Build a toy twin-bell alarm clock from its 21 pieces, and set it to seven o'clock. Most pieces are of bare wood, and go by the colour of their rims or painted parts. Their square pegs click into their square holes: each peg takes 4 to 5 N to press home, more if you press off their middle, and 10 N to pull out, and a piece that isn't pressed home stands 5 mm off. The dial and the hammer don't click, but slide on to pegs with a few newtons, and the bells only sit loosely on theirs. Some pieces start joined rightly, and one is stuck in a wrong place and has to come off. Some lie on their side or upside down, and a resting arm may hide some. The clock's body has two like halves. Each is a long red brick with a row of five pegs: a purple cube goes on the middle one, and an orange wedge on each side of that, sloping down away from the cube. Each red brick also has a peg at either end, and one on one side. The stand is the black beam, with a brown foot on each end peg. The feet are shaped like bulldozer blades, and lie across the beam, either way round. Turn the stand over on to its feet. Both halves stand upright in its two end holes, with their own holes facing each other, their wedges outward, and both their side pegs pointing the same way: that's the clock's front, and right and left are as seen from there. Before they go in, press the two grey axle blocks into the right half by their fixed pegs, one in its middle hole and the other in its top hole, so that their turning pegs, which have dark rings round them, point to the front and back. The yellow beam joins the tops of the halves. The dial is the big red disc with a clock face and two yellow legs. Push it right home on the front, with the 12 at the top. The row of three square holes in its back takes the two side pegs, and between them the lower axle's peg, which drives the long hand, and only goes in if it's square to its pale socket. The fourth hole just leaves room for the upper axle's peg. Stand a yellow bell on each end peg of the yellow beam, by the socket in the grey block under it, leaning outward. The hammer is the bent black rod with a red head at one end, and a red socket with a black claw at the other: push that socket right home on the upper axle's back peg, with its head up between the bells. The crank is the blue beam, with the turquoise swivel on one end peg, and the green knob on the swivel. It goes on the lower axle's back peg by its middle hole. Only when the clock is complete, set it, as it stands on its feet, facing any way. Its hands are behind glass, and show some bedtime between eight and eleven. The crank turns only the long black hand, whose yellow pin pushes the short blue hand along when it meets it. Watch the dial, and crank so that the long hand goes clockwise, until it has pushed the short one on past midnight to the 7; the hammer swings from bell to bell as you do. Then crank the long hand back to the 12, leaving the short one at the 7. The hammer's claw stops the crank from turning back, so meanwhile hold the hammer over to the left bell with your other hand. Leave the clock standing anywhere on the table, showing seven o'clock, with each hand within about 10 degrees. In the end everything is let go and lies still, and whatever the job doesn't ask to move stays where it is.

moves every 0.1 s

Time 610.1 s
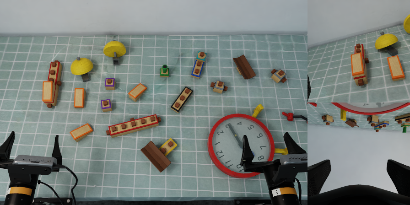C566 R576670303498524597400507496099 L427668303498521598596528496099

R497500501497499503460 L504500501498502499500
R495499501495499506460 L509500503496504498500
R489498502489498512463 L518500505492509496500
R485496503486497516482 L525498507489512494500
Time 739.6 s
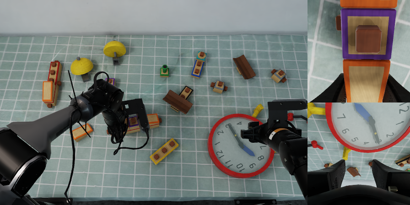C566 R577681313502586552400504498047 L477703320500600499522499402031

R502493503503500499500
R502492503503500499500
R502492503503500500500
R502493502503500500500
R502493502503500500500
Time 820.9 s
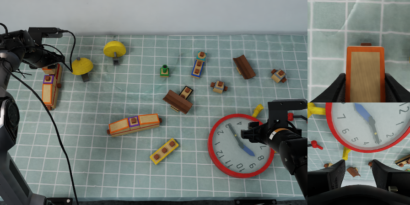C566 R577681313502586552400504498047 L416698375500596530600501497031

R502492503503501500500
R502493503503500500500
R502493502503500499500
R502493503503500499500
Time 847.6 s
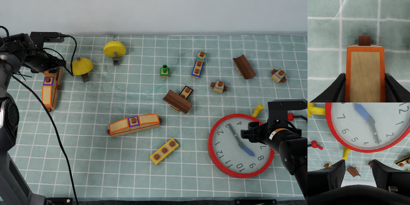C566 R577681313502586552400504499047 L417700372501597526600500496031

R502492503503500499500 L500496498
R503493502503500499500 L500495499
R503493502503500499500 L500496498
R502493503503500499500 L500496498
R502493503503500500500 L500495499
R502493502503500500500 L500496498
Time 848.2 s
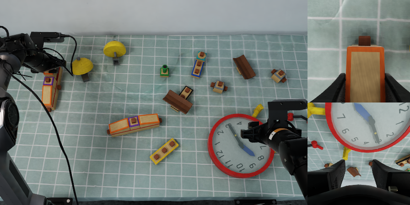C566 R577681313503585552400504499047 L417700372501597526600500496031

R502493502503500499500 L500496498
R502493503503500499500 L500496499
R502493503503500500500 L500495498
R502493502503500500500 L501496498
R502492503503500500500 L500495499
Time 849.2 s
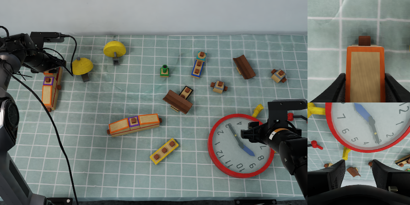C566 R577681313502586552400504498047 L417700372501597526600500496031

R502492503503500499500 L500494500
R502492503503500500500 L500495500
R502493503503501500500 L500495500
R502493503503500500500 L500495500
R502492503503501500500 L500495500
R502492503503501500500 L500495500
R502492503503501500500 L500495499
R501493503503500500500 L500495500
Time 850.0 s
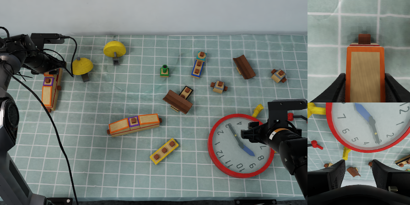C566 R577681313502586552400504498047 L417701370501597525600500496031

R501493503503500500500 L499493502
R502492503503500500500 L499492503503500500490
R502492503503501500500 L499492503503500500490
R502493503503501500500 L500492504503501500490
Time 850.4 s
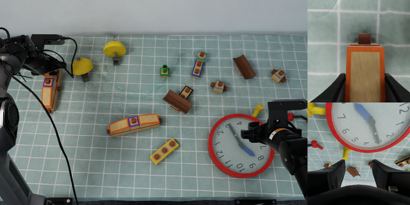C566 R577681313502586552400504498047 L417701370502597524600499496031

R502493503503501500500 L500491505504501500490
R502492503503500500500 L500491505504501500490
R502492503503500500500 L500491505503500500490
R501492503503501500500 L500491506504500500490
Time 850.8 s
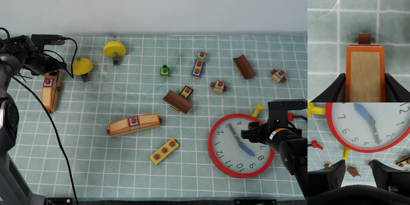C566 R577681313502586552400504498047 L417701370502597524600499496031

R502492503504501499500 L500491506504500500490
R502493503503501500500 L500491506504501500490
R502493503503500499500 L500491506503501500490
R502493503503500499500 L500491506504500500490
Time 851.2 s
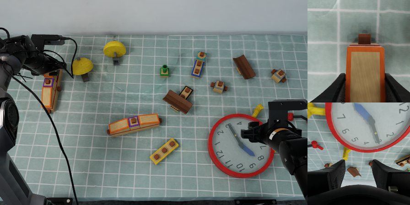C566 R577681313502585552400503499047 L417701370502597524600499496031

R502492503503500499500 L500491506504500500490
R502493503503500499500 L500491506503500500490
R502493503503500499500 L500491506503500500490
R502492503503500499500 L500491506504500500490
R502492503503500499500 L500491506504500500490
R503493502503500499500 L500491506504501500490
R503493502503500499500 L500491506504501500490
R502493503503500499500 L500491506503500500490
R502493503503500500500 L500491506503500500490
R502493502503500500500 L500491506504500500490
R502493502503500499500 L500491506504500500490
R502493503503500499500 L500491506504500500490
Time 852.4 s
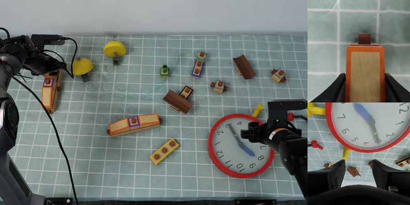C566 R577681313502585552400504498047 L417701370502597524600499496031

R502493503503500500500 L500491506503501500490
R502493503503500500500 L500491506503501500490
R502493502503500500500 L500491506504500500490
R502493503503500500500 L500491506504500500490
R502492503503500499500 L500491506503500500490
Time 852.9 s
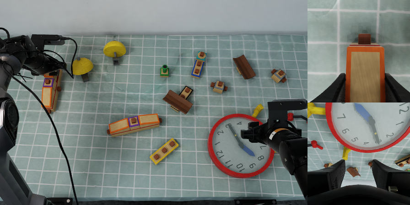C566 R577681313502586552400504498047 L417701370502597524600499496031

R502492503503500499500 L500486506503500500490
R502493503503501500500 L500482506504500500490
R503493503503501500500 L500481509505500501490
R502492503503500499500 L500480513508500501490
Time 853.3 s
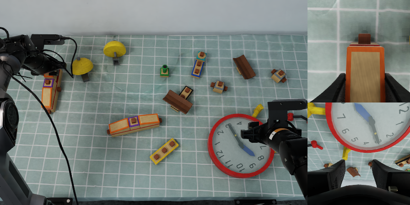C566 R577681313502586552400504498047 L417701369502597524600499496031

R502492503503500499500 L500482514508500501490
R502492503503501500500 L499485513507500501490
R502493503503501500500 L499487512506500501490
R502493503503500499500 L499488511506500501490
R502492503503500499500 L499489512506500501490
R502493503503500499500 L499489512506500501490
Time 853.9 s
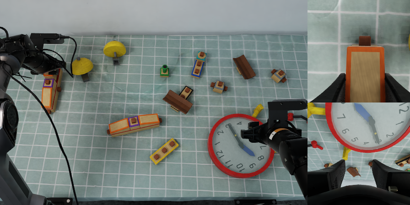C566 R577681313502586552400504498047 L417700370501597525600500496031

R503493503503500499500 L499489511506500501490
R503492503503500499500 L499489511506500501490
R502493503503500499500 L499489510506500501490
R502493503503500500500 L499490510505500501490
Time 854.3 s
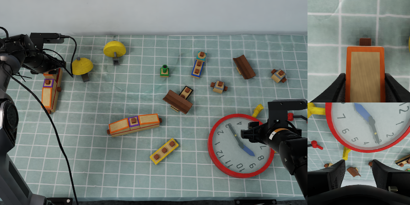C566 R577681313502586552400504498047 L417700370501597526600500496031

R502492503503500500500 L500490509505500500490
R502492503503500499500 L500490509505500500490
R502493503503500499500 L499490509505501501490
R502493503503501500500 L499490509505501501490
R502492503503501500500 L499490509505500500490
R502492503503500500500 L499490509505500500490
R502493503503500499500 L500490509505500501490
R502493503503500499500 L500490509505500501490
R501493503503501500500 L499490509505500500490
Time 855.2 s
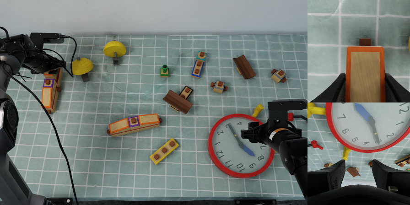C566 R577681313502586552400504498047 L417700370501597526600500496031

R502493503503501500500 L499490509505500500490
R503492503503500499500 L499490509505501501490
R503492503503500499500 L500490509505501501490
R502492503503500499500 L500490509505500500490
R502493503503500499500 L499490509505500500490
R502493503503500499500 L499490509505500501490
R502492503503500499500 L500490509505500501490
R502493502503500499500 L500490509505500500490
R502493503503500499500 L499490509505500500490
R502493503503500499500 L499490509505500501490
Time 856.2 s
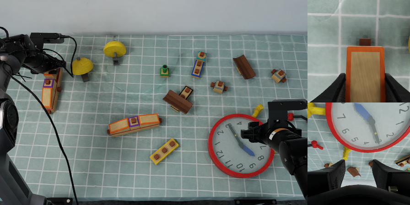C566 R577681313502585552400504499047 L417700371501597526600500496031

R503492503503500499500 L499490509505501501490
R503493503503500500500 L499490509505500500490
R502493503503500500500 L499490509505500500490
R502493502503500500500 L499490509505500501490
R502492503503500500500 L500490509505501501490
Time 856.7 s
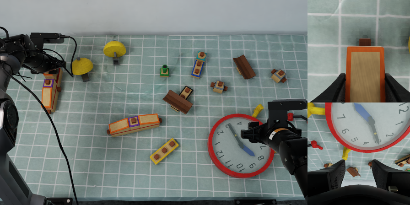C566 R577681313502586552400503498047 L417700371501597526600500496031

R502492503503500499500 L500490509505501500490
R502493503503500499500 L499490509505500500490
R502492503503501500500 L498491509505500500490
R502493503503501499500 L498493510505500500490
R502493503503500499500 L499493510505500500490
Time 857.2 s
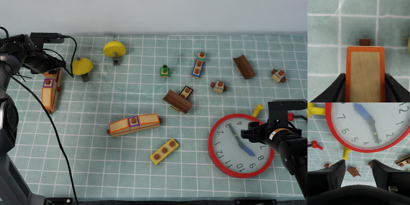C566 R577681313502586552400503499047 L417700371501597526600500496031

R503492503503500499500 L499494510505500500490
R503493503503500499500 L499495509504500500490
R502493503503500499500 L499496509504500500490
R502493503503500499500 L499498509504500500490
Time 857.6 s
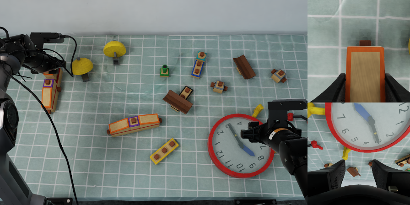C566 R577681313502585552400504499047 L417700371501596527600500496031

R502493502503500500500 L499499509504500500490
R502493503503500499500 L499498508504500500490
R502493503503500499500 L500497508504500500490
R502492503503500500500 L500497507504500500490
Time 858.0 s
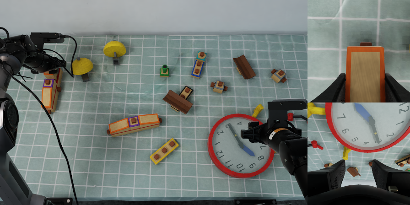C566 R577681313502585552400504499047 L417700372501596527600500496031

R502493502503500500500 L500497507503500500490
R502493502503500500500 L500497506503500500490
R502493503503500500500 L500497506503500500490
R502493503503500499500 L500497506503501500490
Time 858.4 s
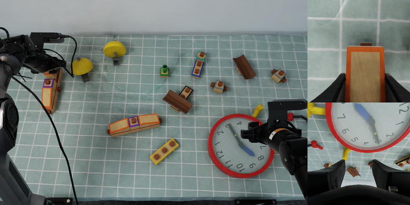C566 R577681313502586552400504498047 L417700372501596527600500496031

R502492503503500499500 L499497506503501500490
R502492503503501500500 L500497506503500500490
R503493503503501499500 L500497506503500500490
R502492503503500499500 L500497506503500500490
R502492503503500499500 L500497506503500500490
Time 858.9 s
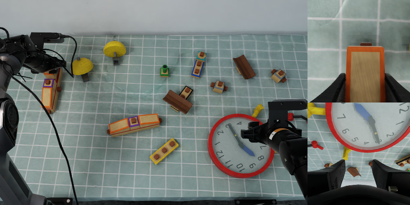C566 R578681313502585552400504499047 L417700372501596528600500496031

R502493503503500499500 L500497506503500500490
R502493502503500500500 L499497506503500500490
R503492503503500500500 L499497506503500500490
R502493503503500499500 L500497506503500500490
R502493503503500499500 L500497506503500500490
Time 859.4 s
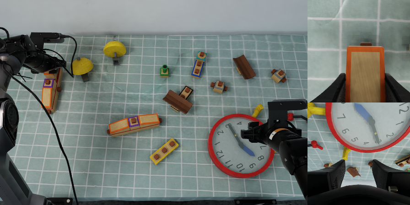C566 R577681313502586552400504498047 L417700372501596528600500496031

R502492503503500500500 L500497506503500500490
R502492503503500500500 L499497506503500500490
R501493503503500500500 L499497506503500500490
R502493503503501500500 L500497506
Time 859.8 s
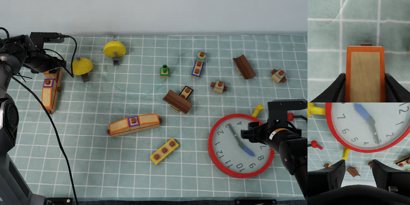C566 R577681313502586552400504498047 L417700372501596528600500496031

R502492503503501499500 L500497505
R502492503503501499500 L500497505
R502493503503500499500 L500497505
R502493502503500499500 L500497505
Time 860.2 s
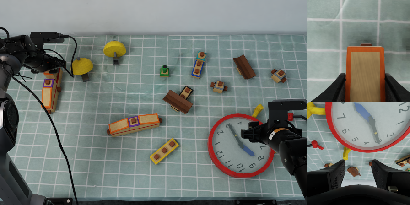C566 R577681313503585552400504499047 L417700372501596528600500496031

R502493502503500500500 L500497505
R502493503503500500500 L500498504
R502493503503500499500 L500498503
R502493503503500499500 L500499502
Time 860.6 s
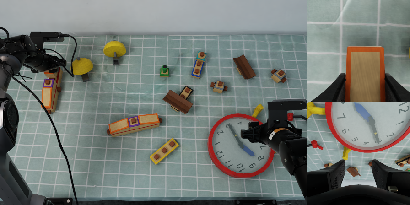C566 R577681313502585552400504499047 L417700373501596529600500496031

R502493502503500500500 L500499502
R502492503503500500500
R502493503503500500500 L501500498499502500490
R502493502503500500500 L503501495498503500490
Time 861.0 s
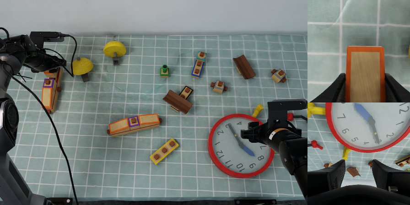C566 R577681313502586552400504498047 L417700373501596529600500495031

R502492503503500500500 L502501497
R502492503503500499500 L501500498
R502493503503500499500 L500500498
R502493503503501500500 L500500497
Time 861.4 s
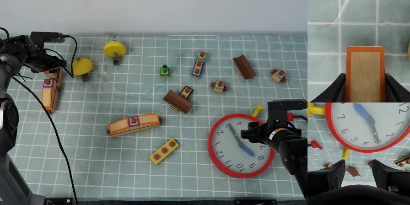C566 R577681313502586552400504498047 L417700373501596529600500494031

R503493503503501499500 L500500496
R503492503503500499500 L500500495
R502492503503500499500 L501500495
R502493503503500499500 L502500494
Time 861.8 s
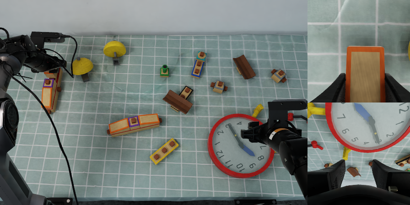C566 R577681313502586552400503499047 L417700372501596529600500494031

R502493502503500500500 L502500494
R502493503503500499500 L503500495
R502493503503500499500 L503500496
R502492503503500500500 L503500497
R502492503503500500500 L503500498
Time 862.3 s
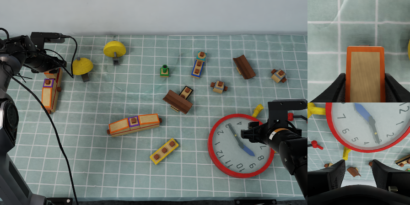C566 R577681313502586552400504498047 L417700372501596529600500494031

R501493503503500500500 L502500499
R502493503503500499500 L502500500
R502493503503500499500 L501500500
R502492503503500500500 L500500500
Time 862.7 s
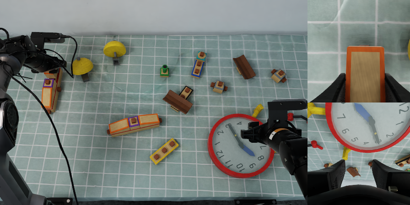C566 R577681313502586552400504498047 L417700372502596529600500494031

R502493503503500499500 L499500500
R502493503503500500500 L498500500
R502492503503501500500 L498500499
R502492503503500500500 L498500498
R502492503503501500500 L498500497
R502493503503501500500 L499500496
R502493503503501500500 L500500495
R501492503503500500500 L501500495
R501492503503500500500 L503500494
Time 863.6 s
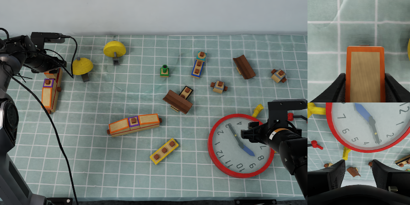C566 R577681313502586552400504498047 L417700372502596529600500493031

R502493503503500500500 L503500496
R502493503503501500500 L502500498
R502492503504500499500
R502492503503501500500 L500500499
R502493503503500500500
R502493503503500499500
R501492503503500500500
R501492503503501500500
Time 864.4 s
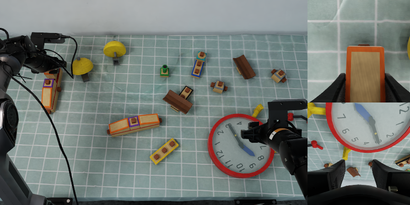C566 R577681313502586552400504498047 L417700372502596529600500493031

R502492503504500499500
R502493503503501500500
R502493503503500499500
R502492503504500499500
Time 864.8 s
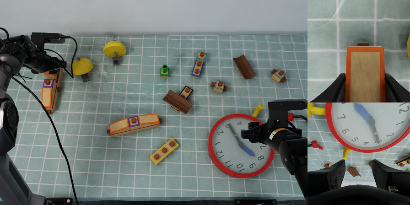C566 R578681313502586552400504498047 L417700372502596528600500493031

R502492503503500499500
R502493503503500499500
R502493503503500500500
R503492503503501500500
R502492503503500500500
R502493503503500499500
R502493503503500499500
R502492503503501500500
R502492503503501500500
R502493503503500500500
R502493503503500499500
R502492503503500500500
R502492503503501500500
R502492503503500500500
R502492503503501500500
R501493503503501500500
R502492503503501500500
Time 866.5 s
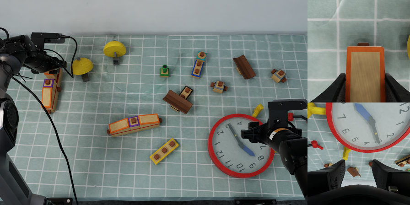C566 R578681313502586552400504498047 L417700372502596528600500494031

R502493502503500500500 L500493503502500500490
R502492503503500499500 L500486506504500500490
R501492503503500499500 L499486503
R501493503503500500500 L499487499501500501490
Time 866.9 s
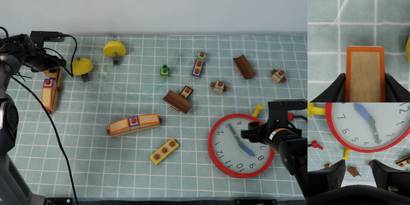C566 R577681313502586552400504499047 L417699372502596529600500494031

R502493503503500500500 L500490499
R502492503503500499500 L500493499
R502492503503500499500 L499495500
R502493503503501500500 L499496500
R502493503503501500500 L499496500
R502492503503500500500 L499495500
R502493503503500499500 L499496500
R502493503503500500500 L499496500
R502492503503500500500 L499496500
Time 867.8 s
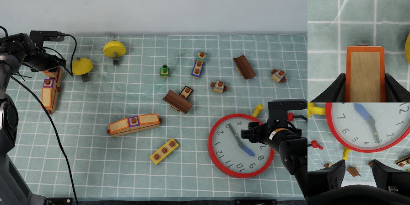C566 R577681313502586552400504498047 L417698372502596528600500494031

R502493503503500500500 L499496500
R502493503503500500500 L499496500
R502492503503501499500 L499496500
R502492503504501499500 L499496500
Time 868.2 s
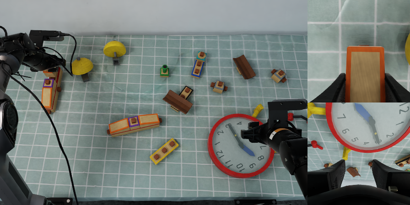C566 R578681313502586552400504498047 L417698372502596529600500494031

R502492503504501500500 L500498500
R502493503503500500500
R502493502503500499500
R501493502503500499500
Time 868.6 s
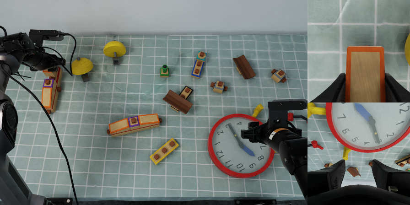C566 R578681313503585552400504499047 L417697372501596529600500494031

R501493503503500500500
R502493503503500500500
R502493502503500499500
R502493502503500500500
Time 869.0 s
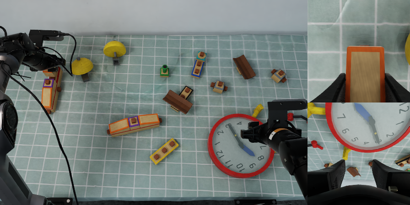C566 R577681313502585552400504499047 L417697372501596529600501494031

R502493503503500500500
R502493503503500500500
R502493502503500500500
R502492503503500500500
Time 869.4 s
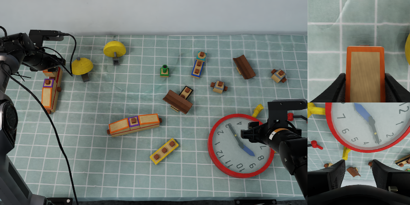C566 R577681313502586552400504498047 L417697372501596529600501494031

R502492503503500499500
R502493503503500499500
R502493503503501500500
R503492503503501499500
R502493503503500499500
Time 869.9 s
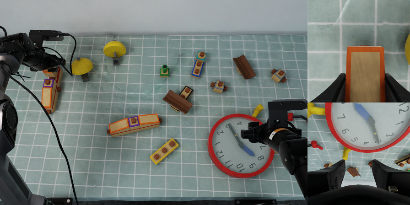C566 R577681313502586552400503499047 L417697372501596529600501494031

R502493503503500499500
R502492503503500499500
R502493503503500500500
R503493503503500499500
R502493503503500499500
R502492503503500500500
R502493502503500500500
R502493503503500499500
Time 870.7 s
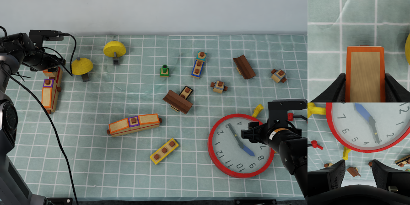C566 R577681313502586552400504498047 L417697372501596529600501494031

R502493503503500500500
R502493503503501500500 L500503498
R502492503503500500500 L500505496499500499490
R502492503503500500500 L500507496498500499490
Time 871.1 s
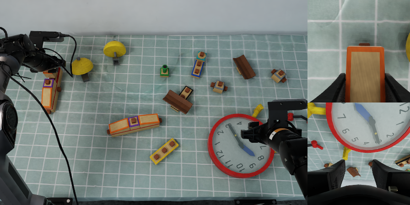C566 R578681313502586552400504498047 L417698371501596529600500494031

R501493503503500500500 L499507495497500499490
R502492503504501500500 L500506496
R502492503504501499500 L500506497
R502493503503501499500 L500506497
